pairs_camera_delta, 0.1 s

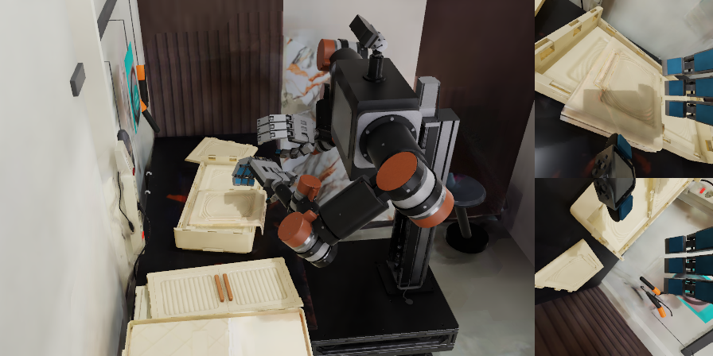R 16 -125 2189, -76 27 59, 60 63 49, 69, tips -100 -55 142, -119 -140 144, -91 -156 141, -64 -171 138. L -26 54 1997, -40 76 51, -76 -59 27, 72, tips -101 55 141, -117 143 143, -89 159 142, -57 168 137. Camera 1322, 0 -83 -56

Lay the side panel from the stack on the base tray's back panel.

R: position x=+0 y=+0 z=+0 rotation rx=+0.1 ry=+0.0 rz=+0.0 grip=+2 thumb thumb_x=+0 thumb_y=+0 thumb_z=+0 index index_x=+0 index_y=+0 index_z=+0 middle middle_x=+0 middle_y=+0 middle_z=+0 ring ring_x=+0 ring_y=+0 ring_z=+0 | L: position x=-7 y=+17 z=-17 rotation rx=-1.5 ry=-3.7 rz=+2.7 grip=-1 thumb thumb_x=+0 thumb_y=+0 thumb_z=+0 index index_x=+1 index_y=-1 index_z=+0 middle middle_x=+0 middle_y=+0 middle_z=+0 ring ring_x=+0 ring_y=+0 ring_z=+0
